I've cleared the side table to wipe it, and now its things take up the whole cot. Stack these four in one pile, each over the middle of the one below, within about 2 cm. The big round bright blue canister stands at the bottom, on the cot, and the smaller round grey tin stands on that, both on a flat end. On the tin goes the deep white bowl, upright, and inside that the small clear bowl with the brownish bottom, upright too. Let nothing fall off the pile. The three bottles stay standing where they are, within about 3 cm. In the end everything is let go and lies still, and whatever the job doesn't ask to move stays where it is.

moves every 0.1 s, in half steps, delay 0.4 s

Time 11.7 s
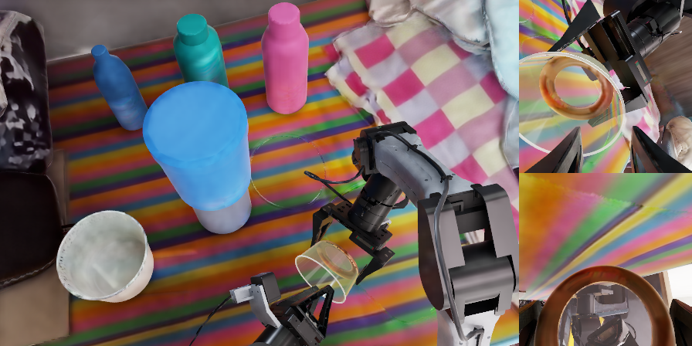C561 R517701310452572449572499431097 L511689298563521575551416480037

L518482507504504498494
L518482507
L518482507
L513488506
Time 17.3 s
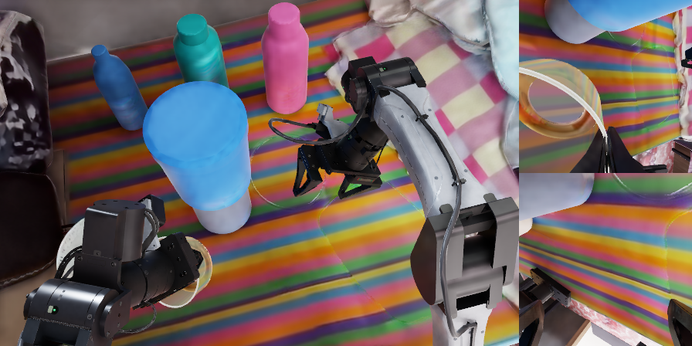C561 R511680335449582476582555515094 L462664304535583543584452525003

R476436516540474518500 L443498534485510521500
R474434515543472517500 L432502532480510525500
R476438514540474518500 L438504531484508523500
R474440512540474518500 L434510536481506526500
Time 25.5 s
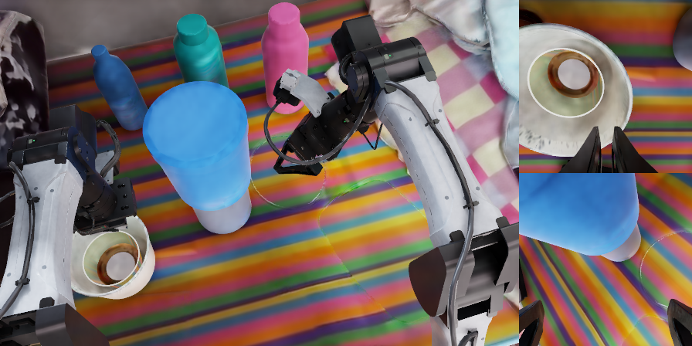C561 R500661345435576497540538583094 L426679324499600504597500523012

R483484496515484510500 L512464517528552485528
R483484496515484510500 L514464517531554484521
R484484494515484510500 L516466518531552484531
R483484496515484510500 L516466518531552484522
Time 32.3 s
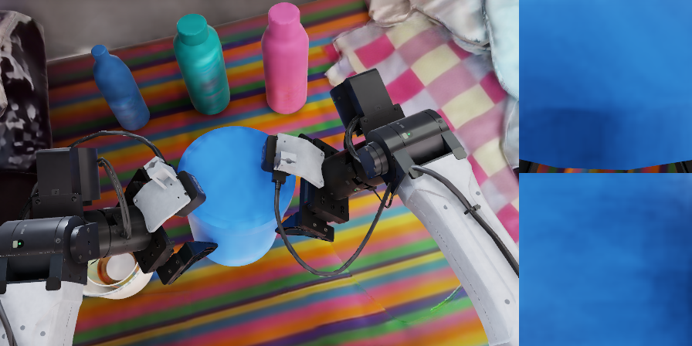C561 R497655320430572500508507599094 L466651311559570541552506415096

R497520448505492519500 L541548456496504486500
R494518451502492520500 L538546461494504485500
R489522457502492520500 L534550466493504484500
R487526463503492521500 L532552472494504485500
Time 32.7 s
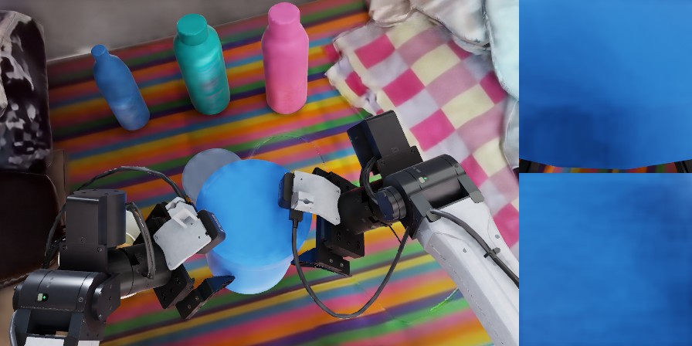C561 R501663311431572501508506599094 L471659303559569541552506415096

R486528467502492520500 L530552476494504485500
R485522472501492521500 L528546479494504485500
R481510476503490521500 L526534485497504485500
R480502478503490521500 L524526486497504485500
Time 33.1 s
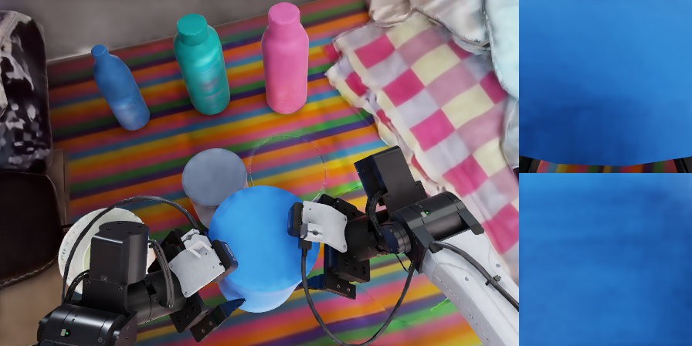C561 R504675307431572502508505600094 L473670298559569542552507415096

R478498482503490521500 L522522490497504485500
R477498484503490521500 L522520492497504485500
R476500485503490521500 L519522493499504486500
R477502484501490521500 L519522493499504486500
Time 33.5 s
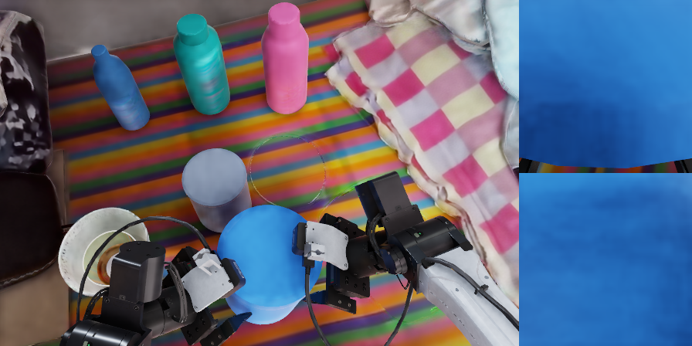C561 R505686304431573502509506599094 L475682295559569541552506415096

R480506483499490520500 L516520493500506487500
R482508485497490519500 L514520493499506489500
R483494486499490520500 L511506493500506487500
R489488485497490516500 L509498492499506489500
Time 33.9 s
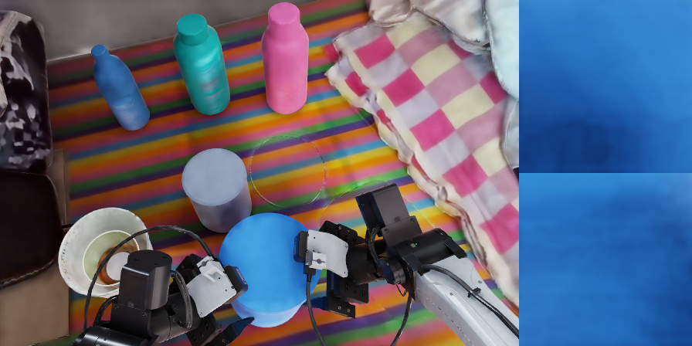C561 R506692304431572503509504600094 L475689295560569541553505415096

R492486488497492513500 L509490495502508488500
R494486492498492512500 L507484498503508490500
R501486496499492510505 L501484498504510493500
R508486499499494510505 L493486499505508494500
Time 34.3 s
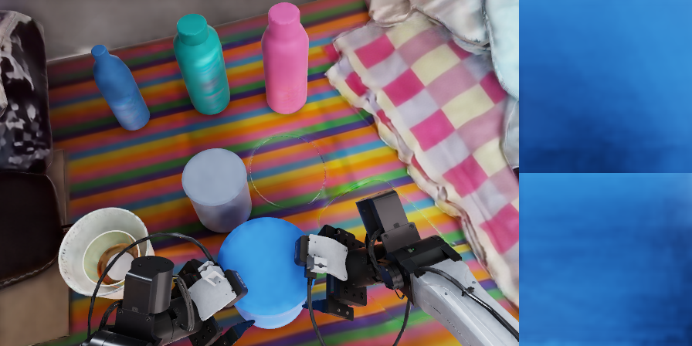C561 R505695304428570503508504600094 L475694295560569541554503416096

R519484503501496508500 L485484496505508494500
R525482508505498507500 L480482496505506497500
R519480511509498505500 L486480501510506498500
R515478513509498505500 L489474507514506499500
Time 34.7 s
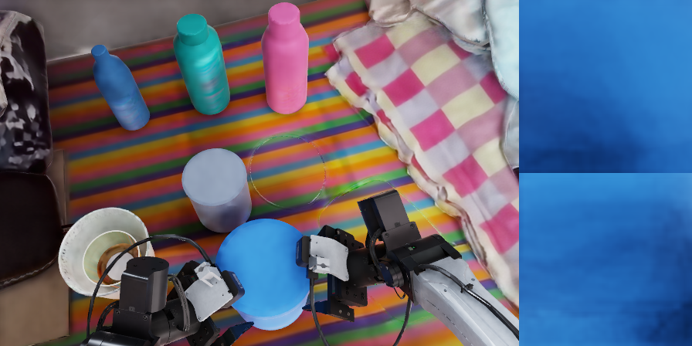C561 R505696303426568500505506600096 L474694294562567539553501415096

R515476513509498505500 L488472505511506499500
R517474517509498505500 L485470506510504501500
R516472518510498503500 L484466510513504500500
R516470521512500505500 L485466511514504502500
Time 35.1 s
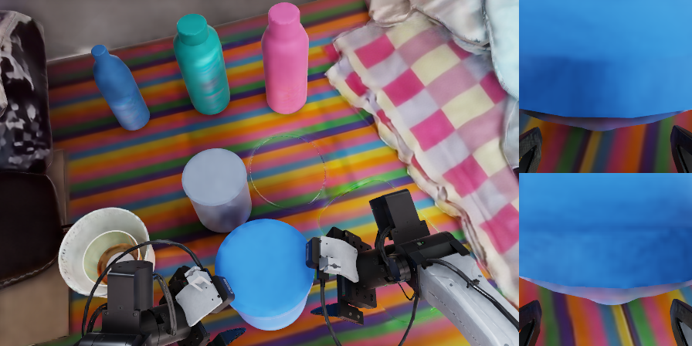C561 R508696302425567498504508600098 L471695292564567537552498415096

R513470522512500505500 L487468513513504500500
R509472520512500505500 L491470514513504500500
R503472521512500505500 L496472515513502500500
R502474520510500503500 L498472514512502502500
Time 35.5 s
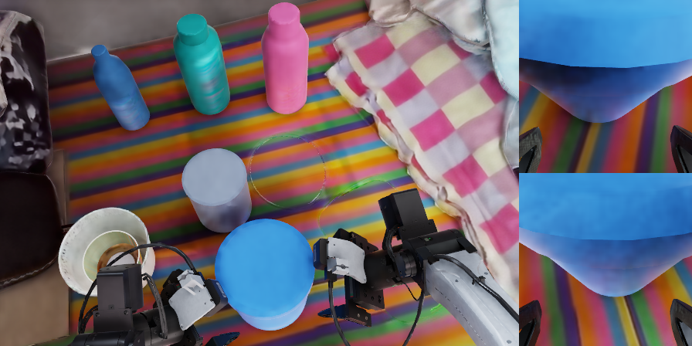C561 R511696301425567496503509600098 L468695290564567536551497414096

R502474520509500502500 L497474513510500501500
R502474520509502502500 L497474513510500501500
R501480514507502504500 L497474513510500501500
R501488506 L498478512507500501500
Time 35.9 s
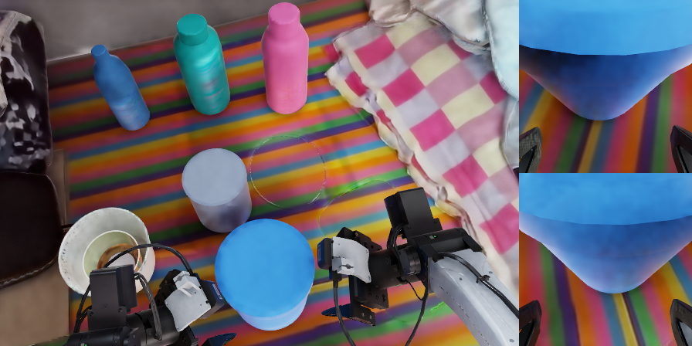C561 R512696302425566497503508600098 L467694290565567536550498414096

R500490503 L499488507
R500492503 L497494503
R500494503 L500498500
hold
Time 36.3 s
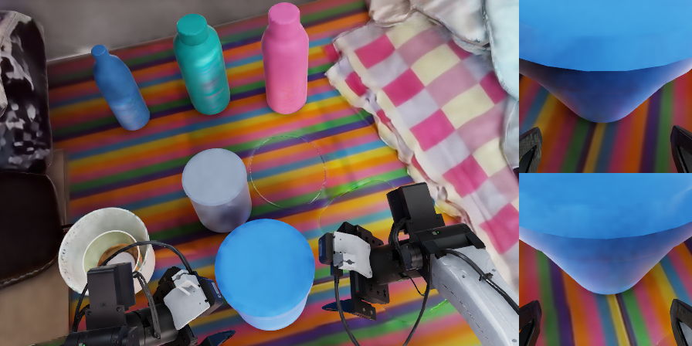C561 R512693304425566498503506600098 L467692291565566538550501413096

hold
hold
hold
R515504520 L484496507
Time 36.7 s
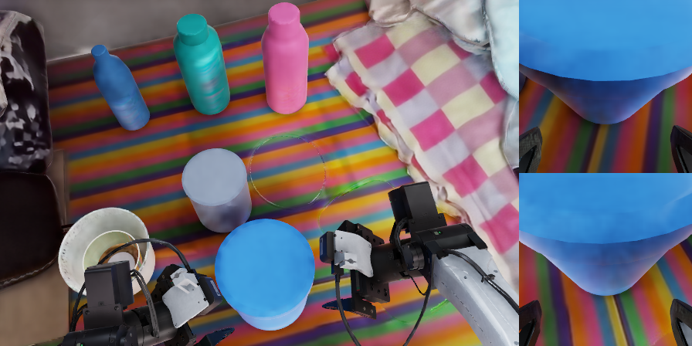C561 R512692304424565499503505600098 L467691292565565539550502413096

R529508537 L467494512
R530514561500498497500 L453488526
R524520572 L448484537509508502500
R518518572 L451482543513510503500
R502518569501496498495 L458484551513512503495
R484516570500496500495 L461486559510510503495
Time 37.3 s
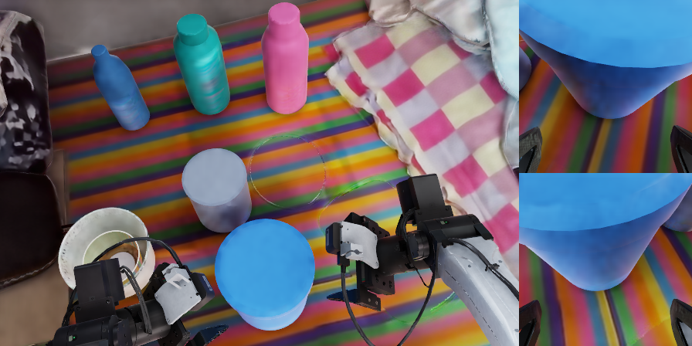C561 R515692308424565501505505600098 L463690293564567539553498415096

R474516569497498500492 L464486561507508501495
R461516566496498499492 L469492565503504500492
R444514560494500501492 L472492571503502500492
R440514557493500499492 L476496569501502498492
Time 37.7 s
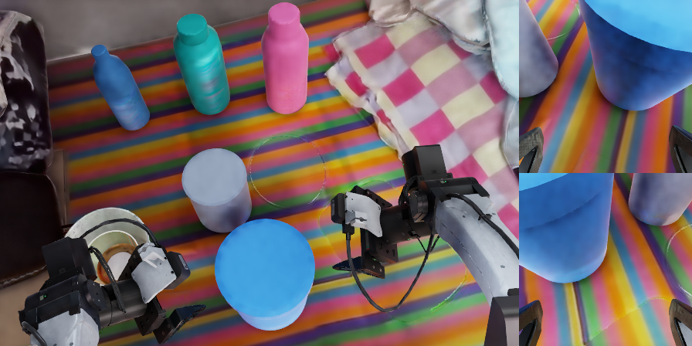C561 R518693323425566501504504600093 L454687303564566539551500414092

R434516551490502499492 L484502570498500496492
R432518550490504497492 L491506570498500496494
R430518546490504497492 L496508567494500495500
R431520542488506495494 L500516562494498495500
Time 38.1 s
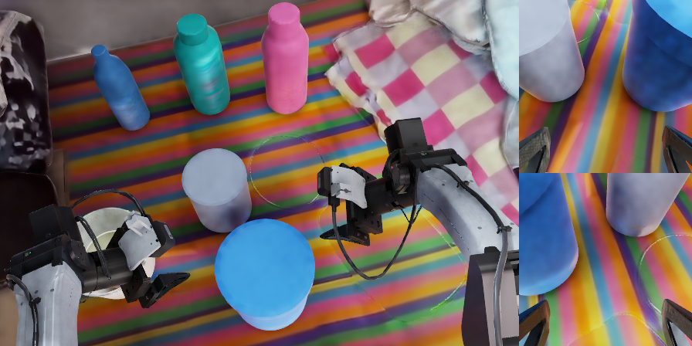C561 R512693334424565501502501600083 L449685313564566539550502414083

R436522536488506495500 L501522558494498495500
R443524528490506494500 L504524548491498495500
R452524523491506495500 L504520539491498495500
R465524517491504495500 L505516528493498496500
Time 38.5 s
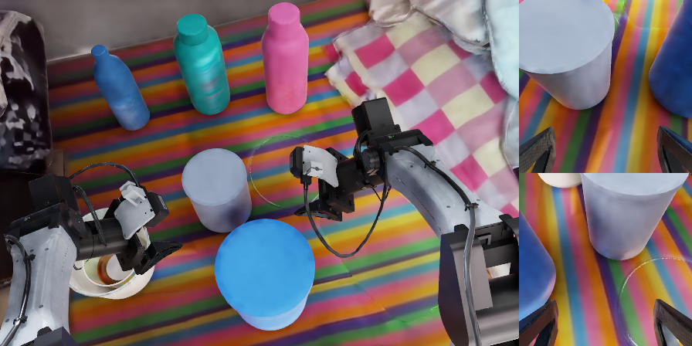C561 R499691344423564501501501600071 L446686327564565540549504413076

R471526513491504495500 L505518522494498498500
R475526511492504494500 L505522519494498498500
R475528508492504494500 L504524517494498498500
R475526508492504494500 L506524515493498499500
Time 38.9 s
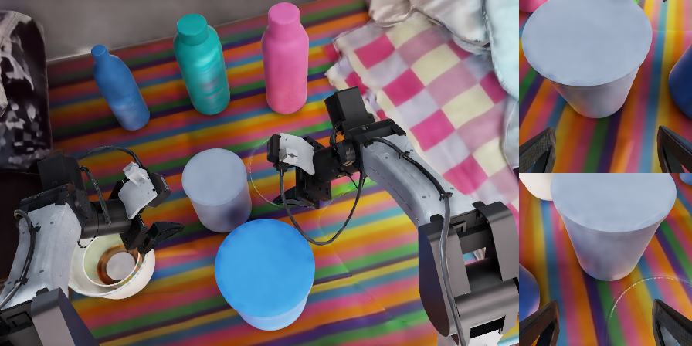C561 R492691348423563500502502600070 L446688334565565539550503413076

R476528506492502494500 L506520515493498499500
R476528506495502493500 L504520514493498499500
R478528505495502493500 L503522513494498501500
R482528503494502495500 L502522510
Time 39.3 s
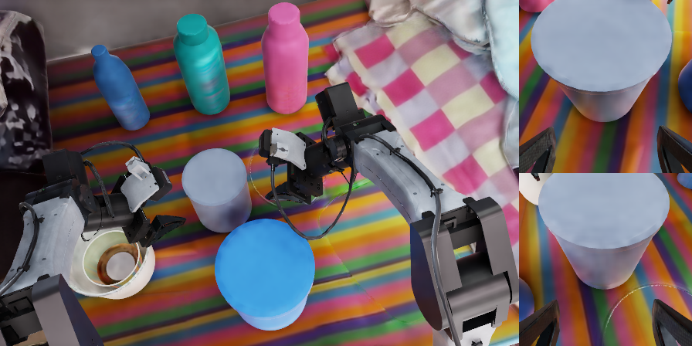C561 R489691349423564500503503600070 L446690338565565539550503413076

R486528504494502495500 L503518505494498501500
R490528502494502495500 L502516501494498501500
R492528501494502495500 L503514500494498501500
R493528499494502495500 L503514500494500501500
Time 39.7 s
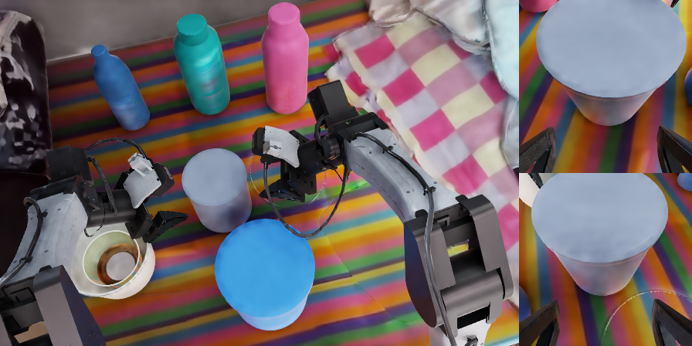C561 R486691350423564500502503600070 L446691340565565540550503413076

R493528499494502495500 L503516500494500501500
R493524499497502495500 L501514498494500501500
R497514500 L498508499
R500508500
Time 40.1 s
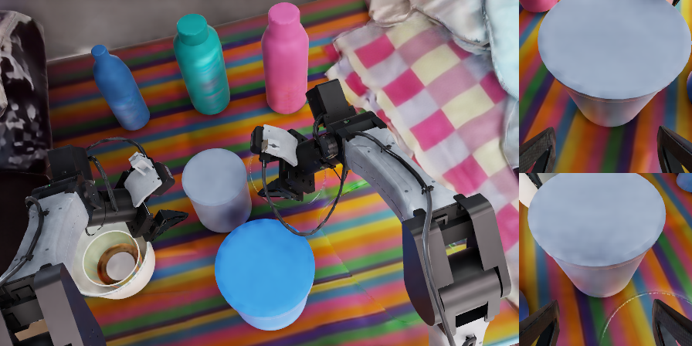C561 R486691351423564500503503600070 L446691340565565540550503414076

R501506498
R501504498
R501504496
R501504496
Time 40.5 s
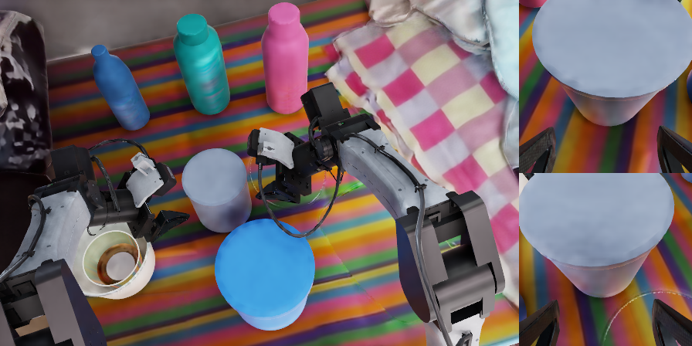C561 R485694351424565499503505600070 L446693340565565539550501414076

R501504496
R501504496
R501504496
R501504496
R501504496
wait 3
